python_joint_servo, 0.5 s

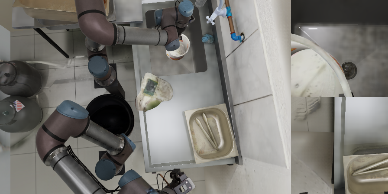R joints 46 -126 111 -95 -70 -40, 379 -350 409, 48 1 -88, 0 100 2, 87. L joints 96 -80 110 -120 -90 6, 499 474 120, 0 -1 -100, 0 100 -1, 4. Camera 239 -89 1343, 2 15 -99, 99 -10 0
right.servo_j([0.795, -2.198, 1.940, -1.664, -1.223, -0.703])
right.gripper.move(0.087)
left.servo_j([1.671, -1.388, 1.914, -2.087, -1.572, 0.112])
left.gripper.move(0.004)

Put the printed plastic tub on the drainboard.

left.servo_j([1.326, -1.447, 1.885, -2.002, -1.574, -0.233])
left.gripper.move(0.000)
